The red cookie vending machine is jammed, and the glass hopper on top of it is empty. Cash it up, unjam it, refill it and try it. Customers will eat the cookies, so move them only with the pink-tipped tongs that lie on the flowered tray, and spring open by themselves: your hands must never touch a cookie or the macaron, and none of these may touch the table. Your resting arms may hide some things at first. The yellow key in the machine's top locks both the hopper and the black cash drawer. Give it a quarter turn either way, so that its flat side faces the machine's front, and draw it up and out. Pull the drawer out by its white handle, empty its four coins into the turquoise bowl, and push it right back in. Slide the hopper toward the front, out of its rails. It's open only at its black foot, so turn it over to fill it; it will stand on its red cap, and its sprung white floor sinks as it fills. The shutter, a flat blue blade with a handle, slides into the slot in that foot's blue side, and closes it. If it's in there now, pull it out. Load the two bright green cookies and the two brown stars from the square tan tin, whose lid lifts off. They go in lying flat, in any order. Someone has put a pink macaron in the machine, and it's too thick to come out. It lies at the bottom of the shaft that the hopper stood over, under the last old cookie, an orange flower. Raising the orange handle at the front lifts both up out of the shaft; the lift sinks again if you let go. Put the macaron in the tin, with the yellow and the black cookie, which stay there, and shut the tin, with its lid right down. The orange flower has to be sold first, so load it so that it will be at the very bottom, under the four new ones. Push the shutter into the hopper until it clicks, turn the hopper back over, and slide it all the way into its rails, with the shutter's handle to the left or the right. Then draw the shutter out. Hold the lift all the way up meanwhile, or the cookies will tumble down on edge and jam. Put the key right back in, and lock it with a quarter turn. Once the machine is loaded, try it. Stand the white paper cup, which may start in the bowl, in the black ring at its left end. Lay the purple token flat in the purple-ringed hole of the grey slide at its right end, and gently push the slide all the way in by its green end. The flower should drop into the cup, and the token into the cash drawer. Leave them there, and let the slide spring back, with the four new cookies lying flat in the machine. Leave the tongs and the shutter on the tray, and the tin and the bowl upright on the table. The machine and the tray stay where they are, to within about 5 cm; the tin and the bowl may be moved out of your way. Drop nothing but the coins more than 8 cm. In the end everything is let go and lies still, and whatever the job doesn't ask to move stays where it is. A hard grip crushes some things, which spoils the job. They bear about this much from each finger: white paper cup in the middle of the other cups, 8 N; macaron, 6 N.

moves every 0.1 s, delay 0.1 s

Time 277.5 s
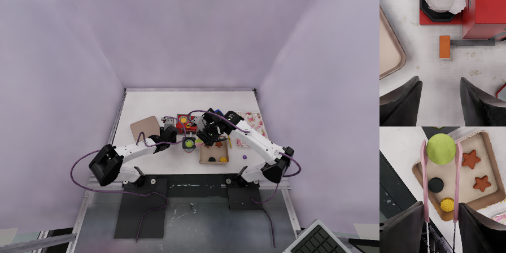C559 R524686339465592518550503587038 L469715365500564577600500500049

R481500509504504501500
R484502507504502500500
R484504506503501500500
R485505506503501500500
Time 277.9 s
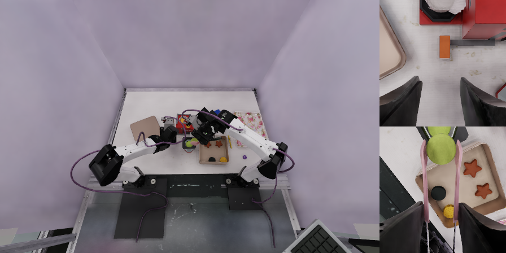C559 R519687341465592518551502586038 L469715365500564577600500500049

R487504507503502500500
R488502506504502501500
R488502506504501501500
R488502506504501501500
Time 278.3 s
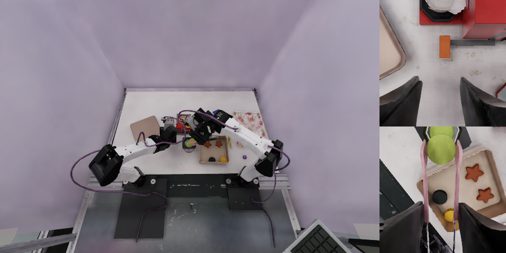C559 R516688341465592518551503586038 L469715365500564577600500500049

R490501505504501501500
R492500505504501500500
R494499504504501501500
R495498504504502501500
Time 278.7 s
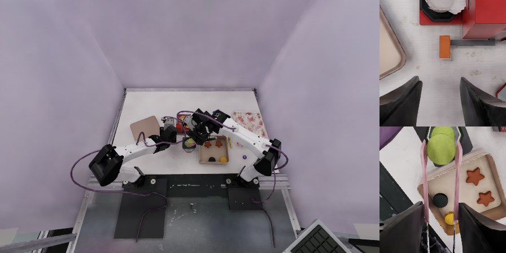C559 R515689342465592518550502586038 L469715365500564577600500500049

R496498504503502500490
R497499504503502500490
R497499503503501500504
R498499503
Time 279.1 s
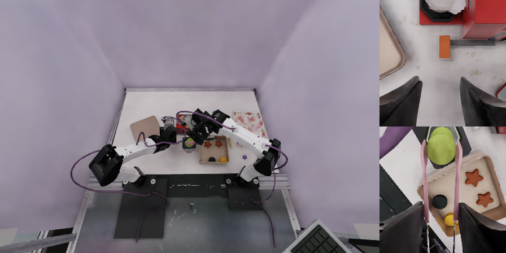C559 R514689342465592520551501586038 L469715365500564577600500500049

R499500502
hold
hold
hold
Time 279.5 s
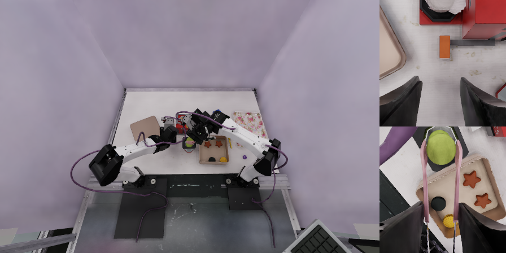C559 R514689343465591522551499586038 L469715365500564577600500500049

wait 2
R499503500
R496506502
R495510503
R494514503499500501500
R496516501
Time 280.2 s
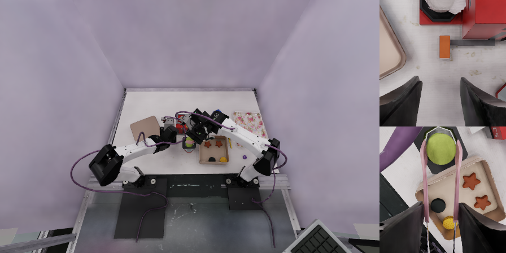C559 R512689344464591522551499586038 L469715365500564577600500500049

R499518499
R501516498
R501514497499500499500
R501509497
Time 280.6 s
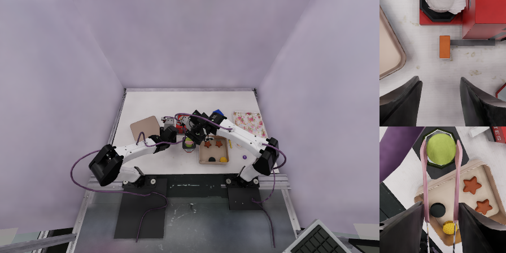C559 R512693344465591522552499586038 L469715365500564577600500500049

R502507497
R502506497
R503506497
R503505497498500499514
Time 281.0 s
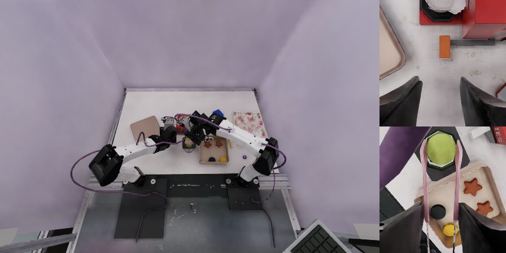C559 R511694344464591522552499586038 L469715365500564577600500500049

R504505497498500499509
R503505497498500499508
R503504497
R502501498
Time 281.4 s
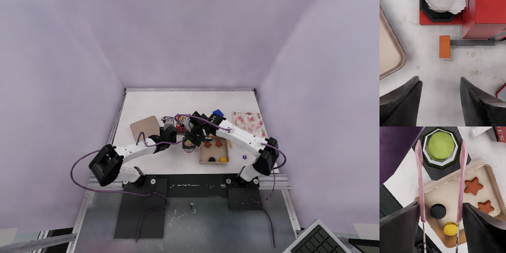C559 R512695344465591521552500586049 L469715365500564577600500500049

hold
hold
hold
hold
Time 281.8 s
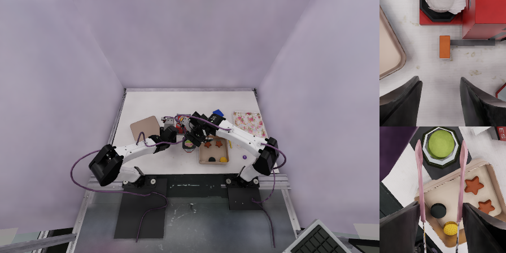C559 R512695344465591521552500586049 L469715365500564577600500500049

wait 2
R502494499
R503490497499500499500
R503482497
R502475498
R499475501
R499481501500500500500
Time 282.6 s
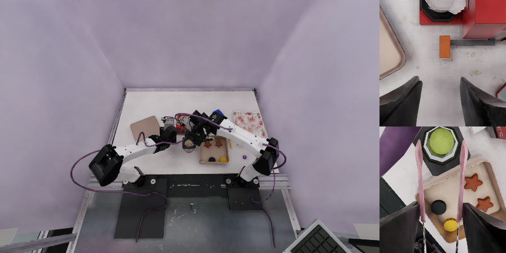C559 R512690344464591522552500586049 L469715365500564577600500500049

R500492500
R501498499
hold
hold
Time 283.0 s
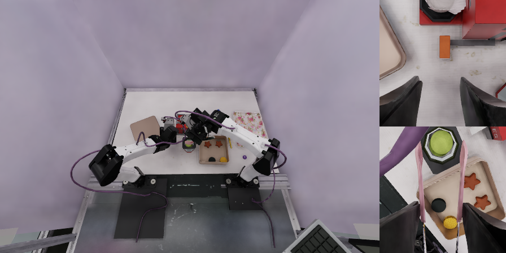C559 R513688343465591522552500586049 L469715365500564577600500500049

hold
R499499502
R498499502
hold
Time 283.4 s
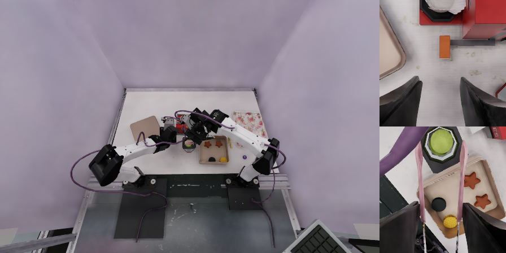C559 R512688344465591521552500586049 L469715365500564577600500500049

hold
hold
hold
hold
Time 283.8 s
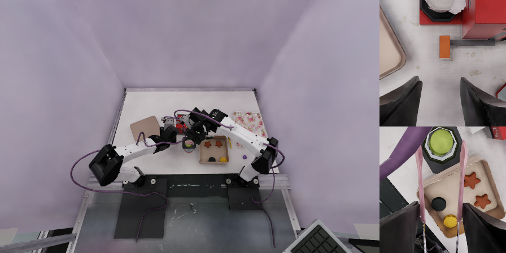C559 R512688344466592521552500586049 L469715365500564577600500500049

hold
R504494499
R508488499500499499500
R514479500
R518474501500497500500
R527475505501497501500
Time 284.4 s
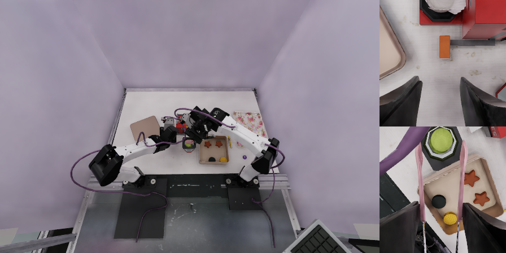C559 R513683344465591521552500586049 L469715365500564577600500500049

R535477508501496501500
R541489510502496502500
R543497511504496503500
R532502506504495503500
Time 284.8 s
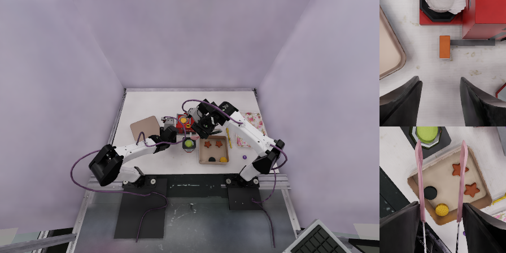C559 R524679349465591522553500585049 L469715365500564577600500500049

R526516505503495502500
R518525508503495502500
R515529509503496502500
R513527509504497502500
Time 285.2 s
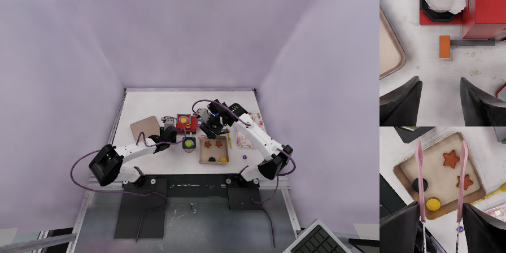C559 R534686349466592520552501585049 L469715365500564577600500500049

R506521509505497503500
R503518506505497504500
R503516505504498503500
R503514505504498503500
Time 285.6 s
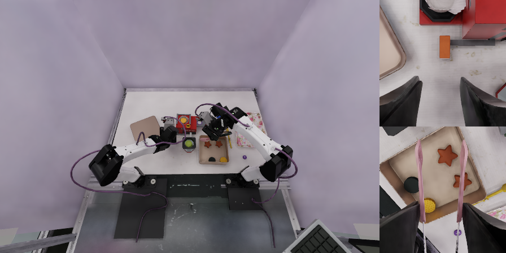C559 R536693351466592520552500585049 L469715365500564577600500500049

R501509504504498503500
R501507503503498503500
R502506501502498502500
R503508500
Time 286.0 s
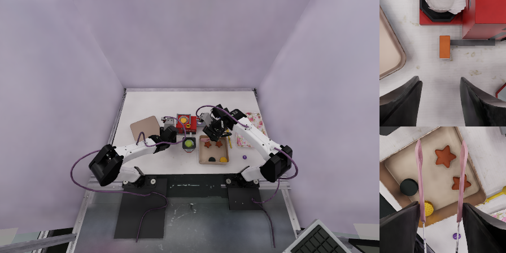C559 R537695351466592521552500585049 L469715365500564577600500500049

R504510498
R504510497501499501500
R503506498
R501502500502499502500
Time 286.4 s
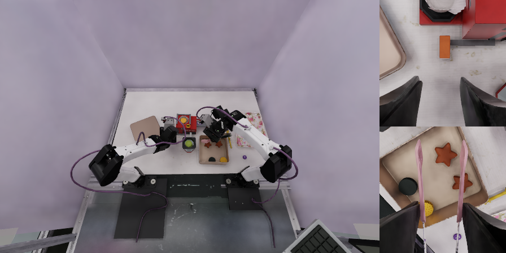C559 R538698351467592519552501585049 L469715365500564577600500500049

R501501501502499502500
R501502500502499502500
R501502500502498502500
R501501500502498502500
R501501499
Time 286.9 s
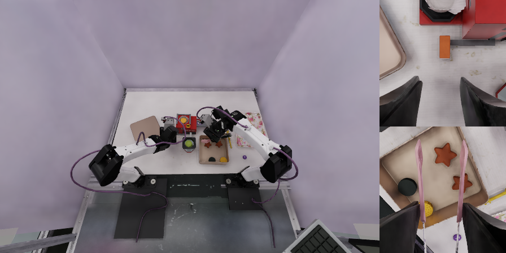C559 R538698351466592520552501585049 L469715365500564577600500500049

R500500500
hold
hold
hold
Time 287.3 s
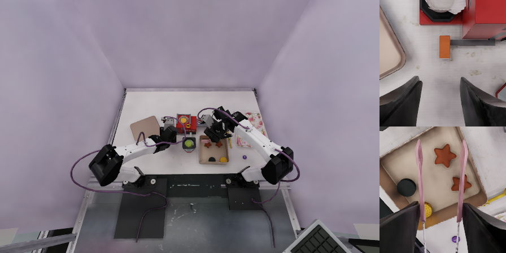C559 R538698351465591521551500586049 L469715365500564577600500500049

hold
hold
R504503499500500500500
R508504499501499500500
R513509498
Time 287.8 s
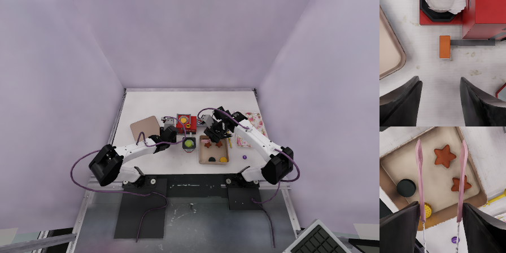C559 R539699351465591520551500586049 L469715365500564577600500500049

R515511499502499499500
R510516501
R504521503
R500524504
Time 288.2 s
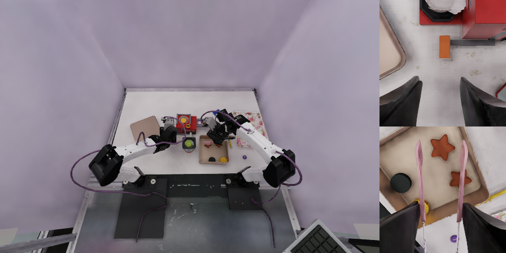C559 R543704350466592520550500586049 L469715365500564577600500500049

R499524504
R498515505
R498513505
R497511506
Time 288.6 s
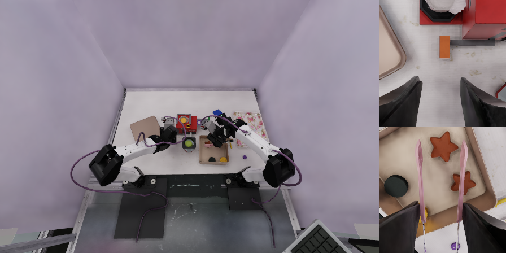C559 R543711350466592521550499587049 L469715365500564577600500500049

R498511504
R499511502
R499510503
R499511502
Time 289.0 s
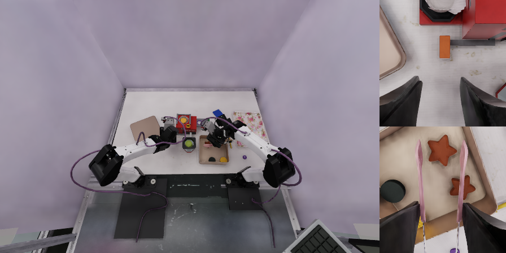C559 R543714350465591522550499587049 L469715365500564577600500500049

R499510501
R500510501
R500511500499500499500
R500509500
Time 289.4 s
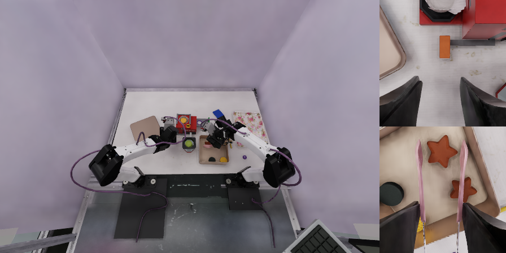C559 R543716350465591522550498587049 L469715365500564577600500500049

R500506500
R500505500
R500505500
R500504500
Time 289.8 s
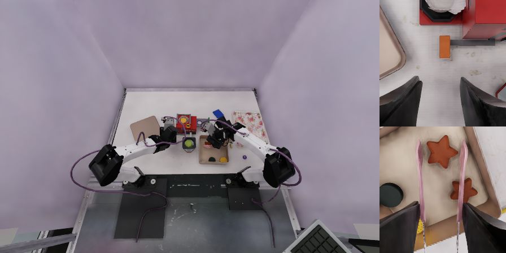C559 R543717350465591522550498587049 L469715365500564577600500500049

R500504500498500499494
R500504500498500499494
R500503500498500499495
hold
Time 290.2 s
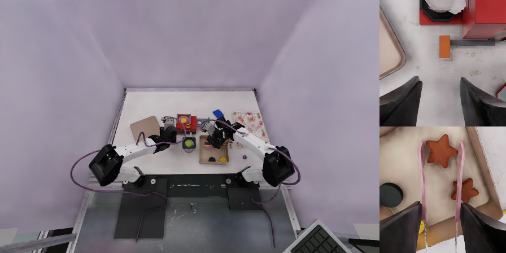C559 R543718350466592521550499587044 L469715365500564577600500500049

hold
R500497501
R500497501500500500494
R500497501500500500494
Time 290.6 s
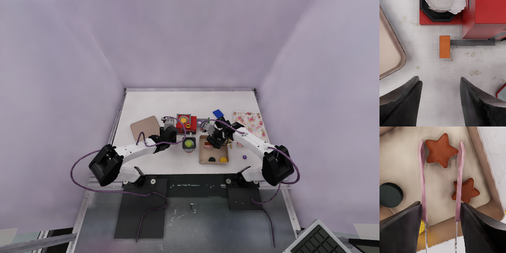C559 R543718349466592520550499587043 L469715365500564577600500500049

R500497501500500500495
R500498501
R500498500
hold
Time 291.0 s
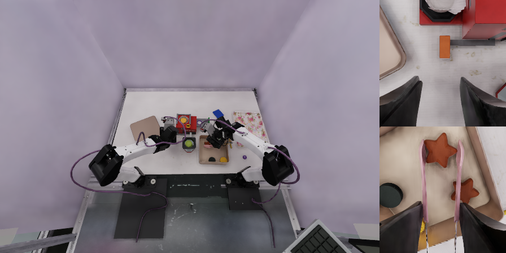C559 R543718350466592521550499587041 L469715365500564577600500500049

R500499499500501500490
hold
hold
hold
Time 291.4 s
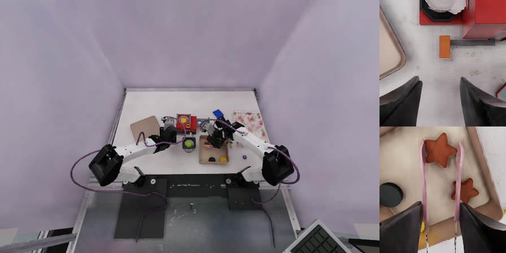C559 R543718350466592520550499587041 L469715365500564577600500500049

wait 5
R502494498499500500490
R503488496499500499490
R504476495
R503466496499500499490
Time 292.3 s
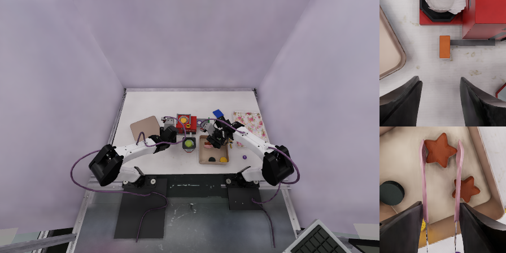C559 R544716349466592519550500587041 L469715365500564577600500500049

R502460497
R501459497499502499490
R488464492498503499490
R476468488498504498490
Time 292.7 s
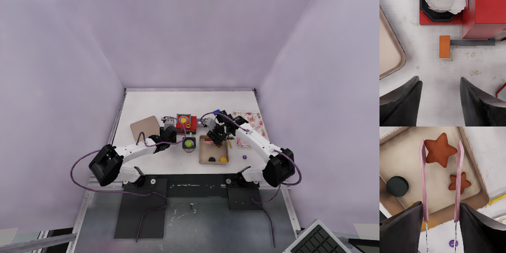C559 R542703351465591522552499586041 L469715365500564577600500500049

R465475485498503498490
R460483485498502497490
R462491487497503496490
R466493490498503496490
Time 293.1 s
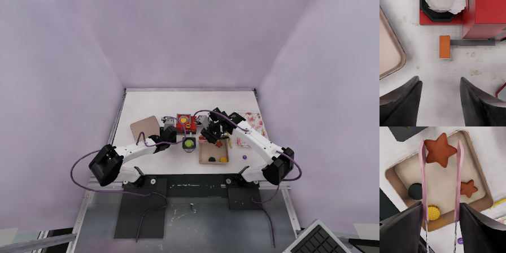C559 R529694346464591521550500586041 L469715365500564577600500500049

R469493492499503497490
R475493494500503497490
R482496496500502497490
R486498497500502497490
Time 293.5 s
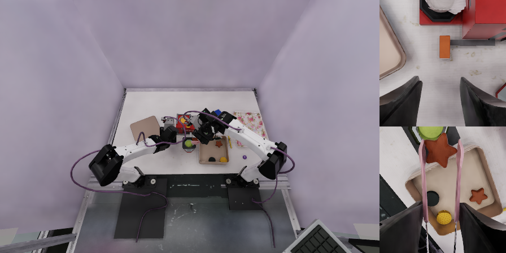C559 R520691344464591520551501586041 L469715365500564577600500500049

R488500498
R489499498
R489499498501500498490
R490500499
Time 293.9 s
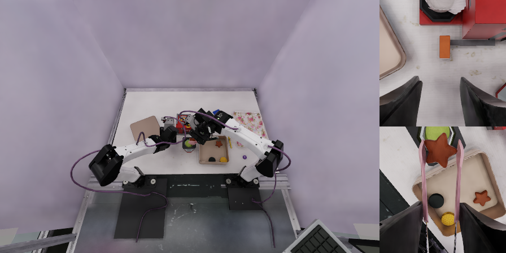C559 R516689343465591520552501586041 L469715365500564577600500500049

R493501499
R492501500
R492501500501499498490
R492501500
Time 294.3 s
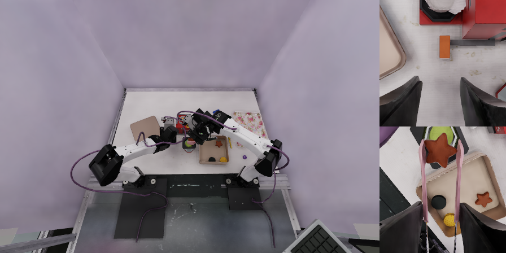C559 R514688342465591520552501586041 L469715365500564577600500500049

R494502501
R496503501
R497504501
R498504501
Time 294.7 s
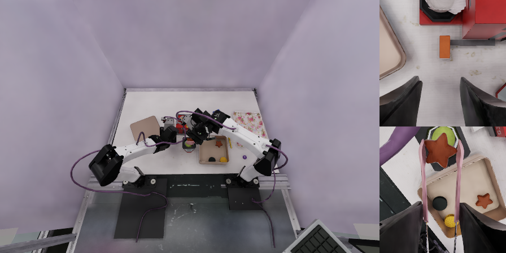C559 R513688342464591520551501586041 L469715365500564577600500500049

R498503501
R498503501
R499502501
hold
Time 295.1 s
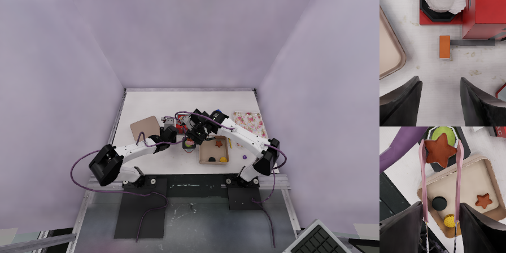C559 R513689342466592520551500586041 L469715365500564577600500500049

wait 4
R497502502
R495505503501499501490
R493509504
R491512505
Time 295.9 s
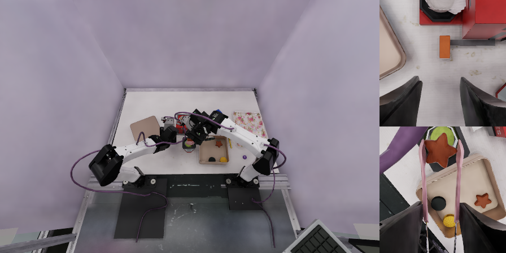C559 R513689343466592521551499586041 L469715365500564577600500500049

R493516505
R496519503
R499519502
R499517501
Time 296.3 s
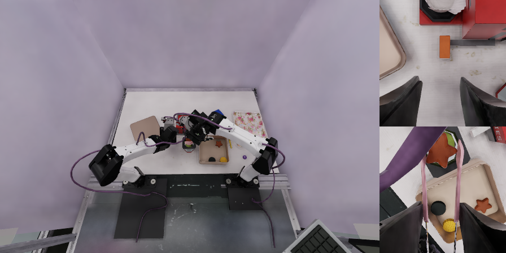C559 R512692343466592521550499586041 L469715365500564577600500500049

R499512501
R499509501500500500490
R499506501
R499505501
